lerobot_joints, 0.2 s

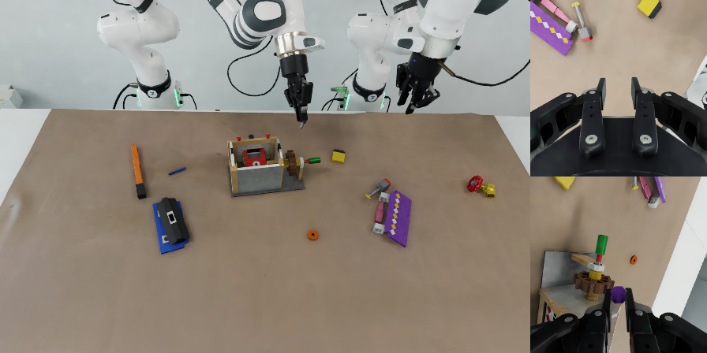R joints 14 -2 47 -129 -64 144 -1, 362 100 188, 70 18 -70, 63 32 71, 16. L joints -24 -33 11 -136 7 105 57, 385 367 254, 0 1 -100, -94 -34 0, 33. Camera 1073 -34 853, -60 3 -80, 2 100 3
{"right_j1.pos": 13.9, "right_j2.pos": -2.3, "right_j3.pos": 46.8, "right_j4.pos": -128.8, "right_j5.pos": -64.4, "right_j6.pos": 144.0, "right_j7.pos": -1.2, "right_grip.pos": 18, "left_j1.pos": -23.7, "left_j2.pos": -32.5, "left_j3.pos": 10.6, "left_j4.pos": -135.9, "left_j5.pos": 6.6, "left_j6.pos": 104.8, "left_j7.pos": 57.1, "left_grip.pos": 38}

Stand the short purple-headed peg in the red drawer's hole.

{"right_j1.pos": 13.5, "right_j2.pos": -4.7, "right_j3.pos": 45.7, "right_j4.pos": -129.5, "right_j5.pos": -60.4, "right_j6.pos": 146.2, "right_j7.pos": 3.0, "right_grip.pos": 0, "left_j1.pos": -23.7, "left_j2.pos": -32.5, "left_j3.pos": 10.6, "left_j4.pos": -135.9, "left_j5.pos": 6.6, "left_j6.pos": 104.8, "left_j7.pos": 57.1, "left_grip.pos": 38}
